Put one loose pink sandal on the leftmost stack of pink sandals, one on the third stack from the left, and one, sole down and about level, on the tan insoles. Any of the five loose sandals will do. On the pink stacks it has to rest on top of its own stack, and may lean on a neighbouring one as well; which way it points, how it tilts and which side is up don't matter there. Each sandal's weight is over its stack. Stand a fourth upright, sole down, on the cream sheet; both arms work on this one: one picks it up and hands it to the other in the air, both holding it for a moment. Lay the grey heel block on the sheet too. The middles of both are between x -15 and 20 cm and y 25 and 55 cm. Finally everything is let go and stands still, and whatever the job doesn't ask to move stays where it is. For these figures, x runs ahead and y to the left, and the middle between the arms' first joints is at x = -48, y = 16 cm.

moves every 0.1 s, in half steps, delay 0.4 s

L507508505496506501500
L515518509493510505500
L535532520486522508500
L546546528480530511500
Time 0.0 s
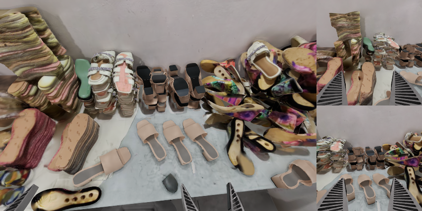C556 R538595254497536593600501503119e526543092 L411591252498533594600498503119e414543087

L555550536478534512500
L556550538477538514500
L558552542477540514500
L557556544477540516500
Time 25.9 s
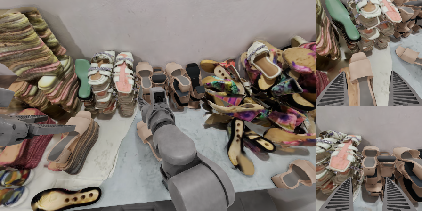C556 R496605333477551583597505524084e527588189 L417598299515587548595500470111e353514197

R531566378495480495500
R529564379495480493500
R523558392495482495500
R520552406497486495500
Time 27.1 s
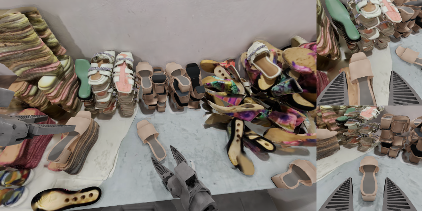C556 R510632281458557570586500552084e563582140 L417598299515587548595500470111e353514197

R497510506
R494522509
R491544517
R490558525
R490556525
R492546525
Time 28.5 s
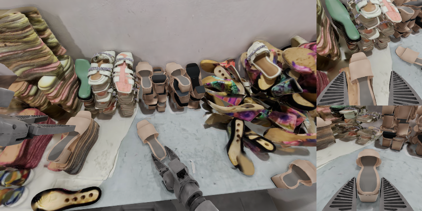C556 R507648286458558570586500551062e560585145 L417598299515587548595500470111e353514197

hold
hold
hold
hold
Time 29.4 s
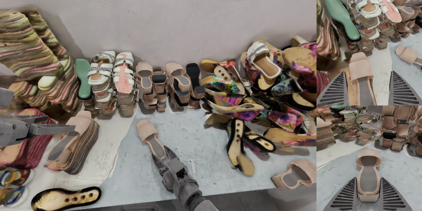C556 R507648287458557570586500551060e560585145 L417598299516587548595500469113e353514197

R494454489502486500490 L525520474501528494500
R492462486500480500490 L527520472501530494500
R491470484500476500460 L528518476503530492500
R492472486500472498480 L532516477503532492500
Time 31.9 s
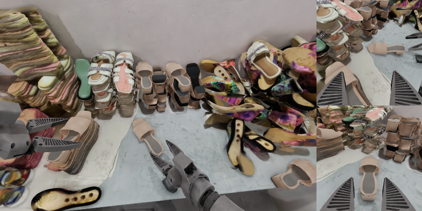C556 R507631287451557566580500560080e568583149 L429602293545580539571495430119e351514189

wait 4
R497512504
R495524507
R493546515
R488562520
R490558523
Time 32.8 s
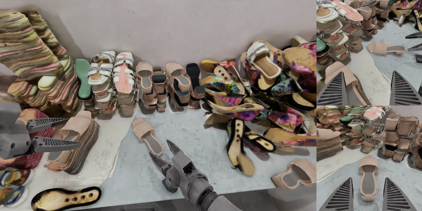C556 R507632287452558566581500559083e566583150 L429602293545580539571495430119e351514189

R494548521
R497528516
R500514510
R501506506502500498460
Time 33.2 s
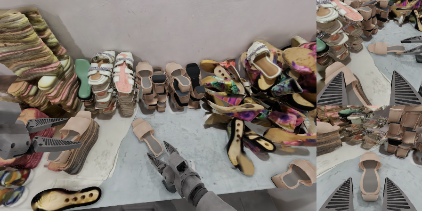C556 R504642289452558566581501559083e564585151 L429602293545580539571495430119e351514189

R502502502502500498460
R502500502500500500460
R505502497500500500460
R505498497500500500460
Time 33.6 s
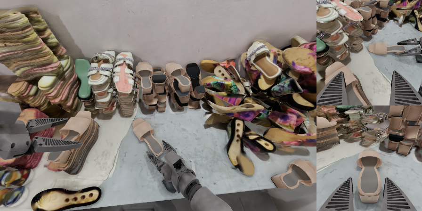C556 R503648291452558566581500559074e562586153 L429602293545580539571495430119e351514189

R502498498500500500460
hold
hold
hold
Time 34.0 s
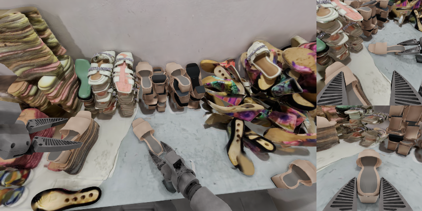C556 R503648291452557566581500559060e562586153 L429602293545580539571495430119e351514189

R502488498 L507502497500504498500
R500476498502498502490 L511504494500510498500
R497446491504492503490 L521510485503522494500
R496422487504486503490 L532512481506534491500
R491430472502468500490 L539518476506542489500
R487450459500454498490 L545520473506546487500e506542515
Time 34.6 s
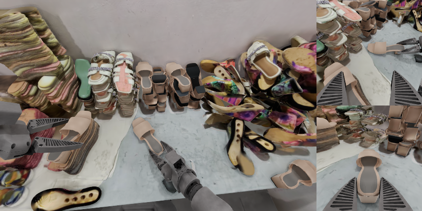C556 R503646292452557567581500559060e563586153 L430603292546580538569495428119e351514190

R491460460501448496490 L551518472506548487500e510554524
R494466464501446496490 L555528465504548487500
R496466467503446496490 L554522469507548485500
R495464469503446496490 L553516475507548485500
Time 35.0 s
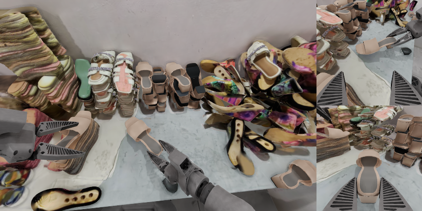C556 R501633287440555558570501572060e571582156 L436606287559576527547495412119e352517191

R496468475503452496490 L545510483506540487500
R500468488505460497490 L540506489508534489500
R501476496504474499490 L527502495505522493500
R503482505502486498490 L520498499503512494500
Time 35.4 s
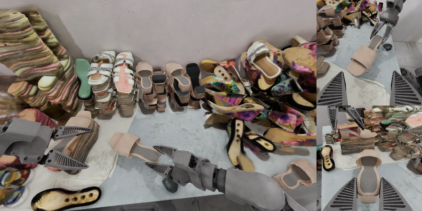C556 R498627276423557529536501593060e582575168 L446611279572569506513496401119e355527197

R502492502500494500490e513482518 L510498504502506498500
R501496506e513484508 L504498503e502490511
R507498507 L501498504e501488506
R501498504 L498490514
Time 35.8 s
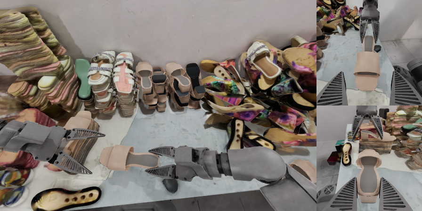C556 R497622271419557510512501599060e584571180 L452613276576565493491499400119e360533205

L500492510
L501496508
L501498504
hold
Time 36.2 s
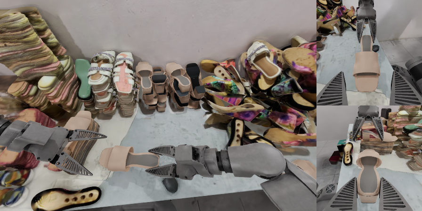C556 R497622271419557508510501599060e585570182 L453614275575565491488499401119e361532207

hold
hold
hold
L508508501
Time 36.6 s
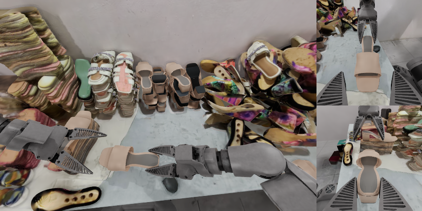C556 R497622272418557508510501599060e585570182 L453613276576565492489500401119e361532207

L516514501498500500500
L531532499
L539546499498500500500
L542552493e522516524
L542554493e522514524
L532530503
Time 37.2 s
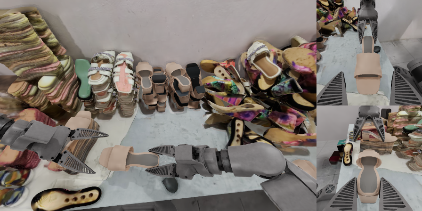C556 R497622272418557508510501599060e585570182 L455615277576564492490499401119e362533208

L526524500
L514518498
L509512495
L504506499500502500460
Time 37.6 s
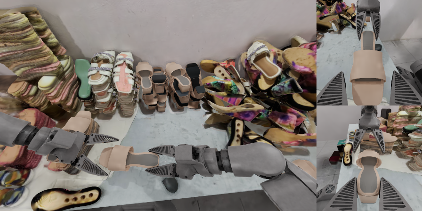C556 R497622272418557508510501599060e585570182 L463625276576564491490498401119e365537211

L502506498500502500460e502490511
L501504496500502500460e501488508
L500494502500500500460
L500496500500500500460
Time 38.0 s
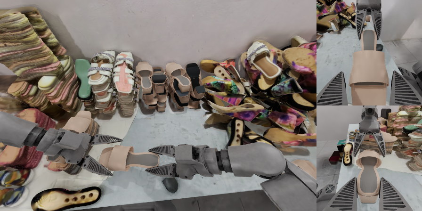C556 R497622272418557508510501599060e585570182 L466628276576564491490498401109e367538213

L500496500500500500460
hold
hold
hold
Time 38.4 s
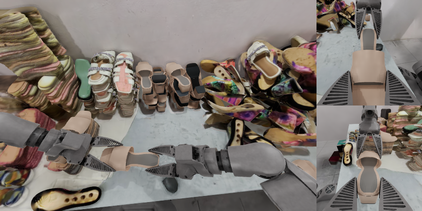C556 R497622272418557508511501599060e585569182 L466629276576564491490498401089e367537214

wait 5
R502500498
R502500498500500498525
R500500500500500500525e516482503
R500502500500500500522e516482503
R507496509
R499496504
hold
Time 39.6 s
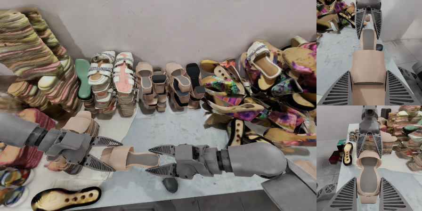C556 R496622271418557508510501599071e586569182 L466628276576564491490498401089e367537214

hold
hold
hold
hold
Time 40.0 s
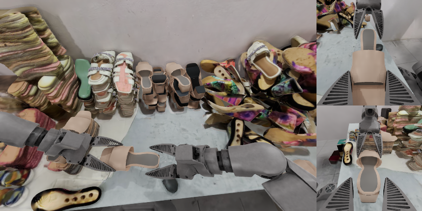C556 R497622272419558508510500599083e587567182 L466628276576564491490498401089e367537214

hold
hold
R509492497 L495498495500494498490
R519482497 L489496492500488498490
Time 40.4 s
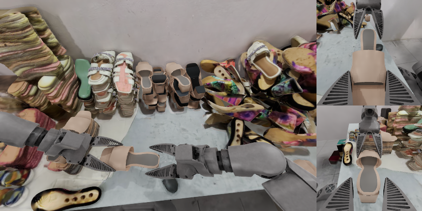C556 R497622272419558508511500599083e588567182 L466628276576564491490498401088e366537213

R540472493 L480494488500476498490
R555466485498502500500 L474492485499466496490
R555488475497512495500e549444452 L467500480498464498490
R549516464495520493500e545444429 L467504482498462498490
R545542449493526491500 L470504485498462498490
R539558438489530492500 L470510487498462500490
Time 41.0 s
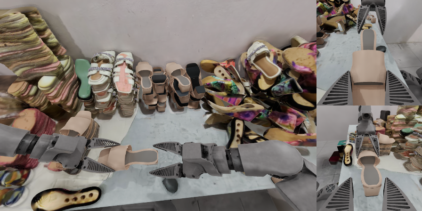C556 R501617272418557509511500599083e590564182 L465626275578563499499499400088e362535208

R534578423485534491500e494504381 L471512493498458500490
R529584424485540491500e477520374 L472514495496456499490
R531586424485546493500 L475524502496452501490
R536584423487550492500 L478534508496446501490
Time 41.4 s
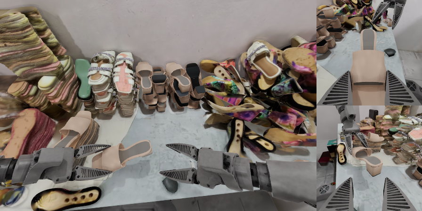C556 R512613271423559524528496596083e598554167 L459626273577560523530498405088e354528193

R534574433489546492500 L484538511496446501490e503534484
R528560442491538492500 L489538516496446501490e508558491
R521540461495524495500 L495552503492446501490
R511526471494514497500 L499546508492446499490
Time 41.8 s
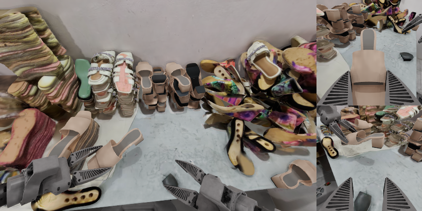C556 R519627260437566542555499584083e594555145 L453629276564561548562497421088e351525186

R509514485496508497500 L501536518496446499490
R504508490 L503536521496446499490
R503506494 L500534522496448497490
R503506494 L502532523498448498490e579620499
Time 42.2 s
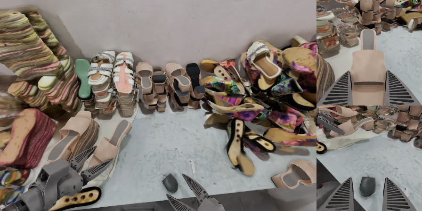C556 R524636252450570552572499570083e588556129 L447636281541563566586498449088e352534185

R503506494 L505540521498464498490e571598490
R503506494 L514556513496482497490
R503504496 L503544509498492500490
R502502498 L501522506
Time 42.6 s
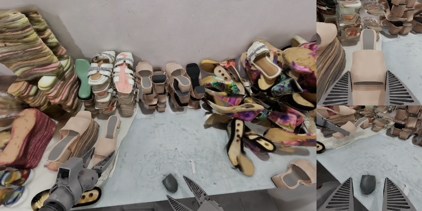C556 R524637251453571553574499567083e587556127 L443644287508565576600499491088e363556188

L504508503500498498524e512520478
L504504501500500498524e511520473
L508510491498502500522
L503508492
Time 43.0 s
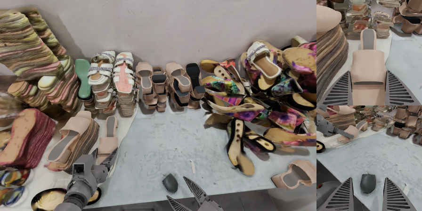C556 R525638251453571553574499567083e586556127 L444652289498566575600498504088e373569188

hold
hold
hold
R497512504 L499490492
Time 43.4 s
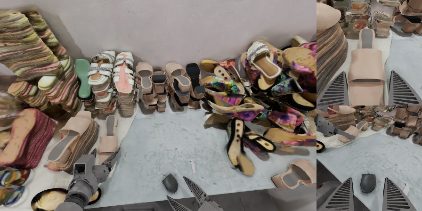C556 R525638250453571552574500567083e586556127 L444653290499566575600498504111e374571184

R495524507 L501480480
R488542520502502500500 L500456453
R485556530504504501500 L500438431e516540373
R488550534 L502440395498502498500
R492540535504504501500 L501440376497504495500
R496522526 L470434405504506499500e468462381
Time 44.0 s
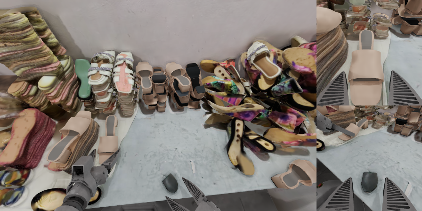C556 R523642250453572552574500567083e586558128 L444648288498565576600498504111e373571181

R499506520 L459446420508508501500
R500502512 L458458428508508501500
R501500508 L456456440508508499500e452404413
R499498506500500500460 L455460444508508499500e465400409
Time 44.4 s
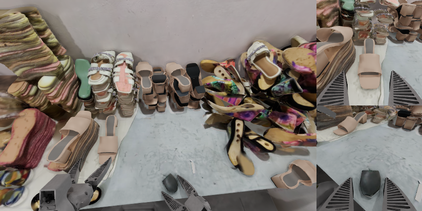C556 R521653253454571553576500565083e583563132 L440632273499562578600497504111e371572157

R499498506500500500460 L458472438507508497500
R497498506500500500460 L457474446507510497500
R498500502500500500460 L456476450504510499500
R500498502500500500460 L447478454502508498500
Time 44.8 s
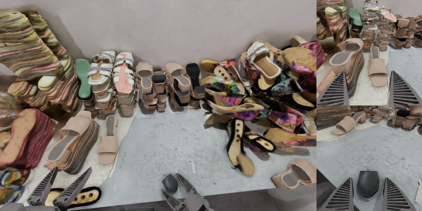C556 R521654255454571554576500565073e583564133 L428619264502555584600498499111e361555140

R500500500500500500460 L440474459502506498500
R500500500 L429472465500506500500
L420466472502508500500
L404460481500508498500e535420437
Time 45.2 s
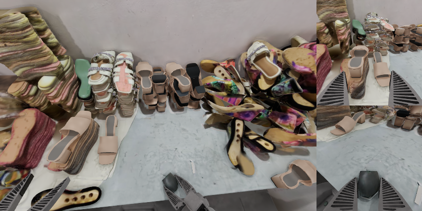C556 R521654255455571554576500565057e583565133 L418609257508547588600498492111e357533126

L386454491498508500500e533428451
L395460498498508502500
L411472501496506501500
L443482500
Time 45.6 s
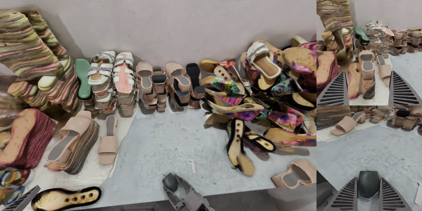C556 R520654255455571554576500565057e583565133 L403600253514544589599499485111e360515114

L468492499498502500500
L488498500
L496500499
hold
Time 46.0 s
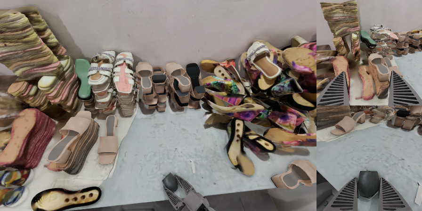C556 R521654255455571554576500565057e583565133 L384591254519545587598500479111e364504108

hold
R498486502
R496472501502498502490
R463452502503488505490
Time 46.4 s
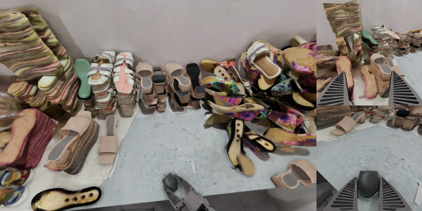C556 R521654255455571554576500565057e583565133 L381590254519546587598500478111e364503108

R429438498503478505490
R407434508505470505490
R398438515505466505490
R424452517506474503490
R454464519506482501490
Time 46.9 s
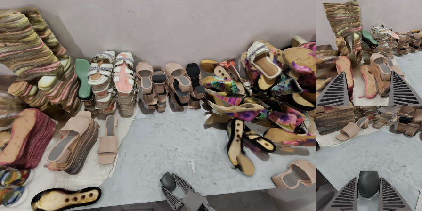C556 R515647256450569552573500569057e585564135 L381590254519546587598499478111e364503108

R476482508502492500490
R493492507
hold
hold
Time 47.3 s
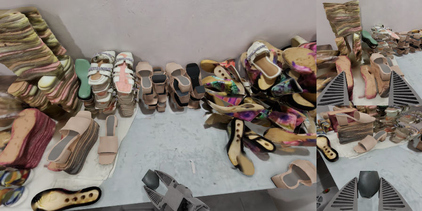C556 R498637257439566543558500582057e588565146 L381590254519546587598499478111e364503108

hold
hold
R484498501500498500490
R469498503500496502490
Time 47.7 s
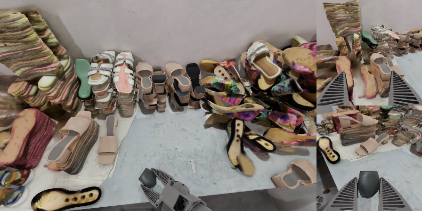C556 R496635258438566542556499583057e588566149 L381590254520546587598499478111e364503108

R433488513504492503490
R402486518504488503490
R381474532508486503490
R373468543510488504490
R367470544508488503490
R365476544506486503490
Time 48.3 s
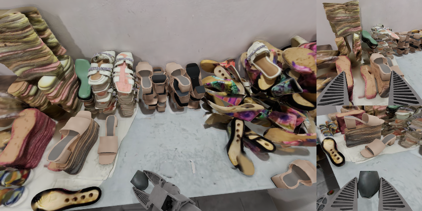C556 R488637256436566539553502585057e587569152 L381590254520546587598499478111e364503108

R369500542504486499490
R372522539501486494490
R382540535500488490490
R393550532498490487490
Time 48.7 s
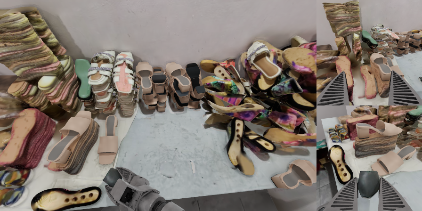C556 R458635259430564532542501591057e572581170 L381590254520546587598499478111e364503108

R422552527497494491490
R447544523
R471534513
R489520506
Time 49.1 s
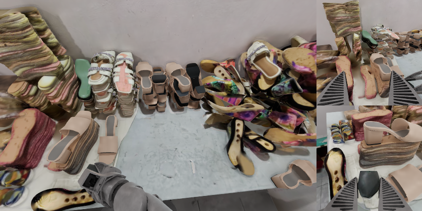C556 R434644263431569524533500594057e554587187 L381590254520546587598499478111e364503108

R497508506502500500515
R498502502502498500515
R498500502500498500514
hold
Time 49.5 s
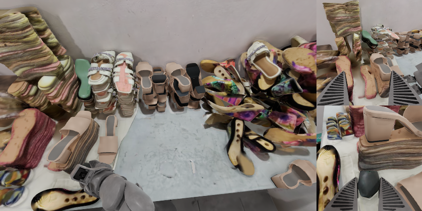C556 R425653266433571522531500595057e543588192 L381590254520546587598499478111e364503108

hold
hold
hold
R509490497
